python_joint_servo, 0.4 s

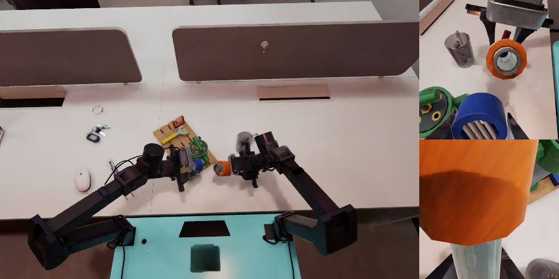R joints 19 69 50 -47 -31 -75, 223 -135 111, 11 59 -80, 97 11 22, 35. L joints -42 63 44 -14 24 25, 208 24 186, 26 -83 -49, -96 -25 -11, 46. Camera -112 -27 968, 48 0 -88, -3 -100 -1
right.servo_j([0.328, 1.210, 0.869, -0.824, -0.540, -1.318])
right.gripper.move(0.035)
left.servo_j([-0.734, 1.095, 0.774, -0.243, 0.427, 0.445])
left.gripper.move(0.046)

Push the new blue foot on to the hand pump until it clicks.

right.gripper.move(0.000)
left.servo_j([-0.804, 1.122, 0.743, -0.064, 0.475, 0.415])
left.gripper.move(0.000)
